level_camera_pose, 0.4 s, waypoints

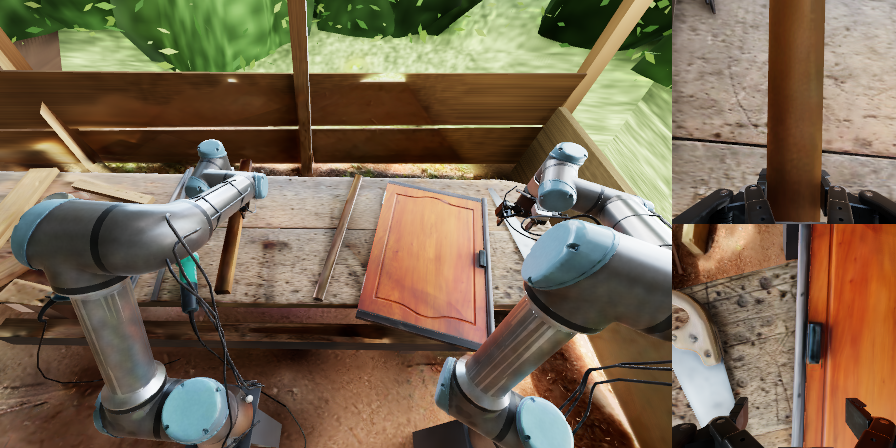R 616 765 609, 0 100 0, -97 0 25, 88. L -364 850 715, 0 100 0, 100 0 8, 46. Camera 939, 2 78 62, 100 -2 0
R654691402500600500403500525088 L409712429500600500600500508046

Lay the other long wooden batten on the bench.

L450711430500600500597500477006
